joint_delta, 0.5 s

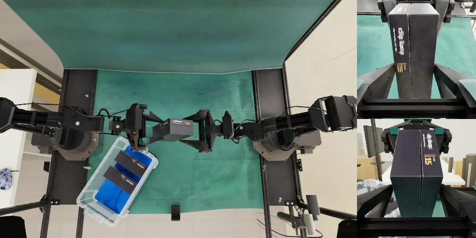R joints 3 -11 51 2 -50 -1, -14 -30 304, -3 98 18, 100 3 0, 65. L joints -3 -22 28 10 25 -13, -15 46 319, 1 -87 -50, -100 -2 1, 51. Camera -167 -22 1058, 25 1 -97, 0 -100 -1

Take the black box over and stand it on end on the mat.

R498517480501507499500 L500500500500500500459
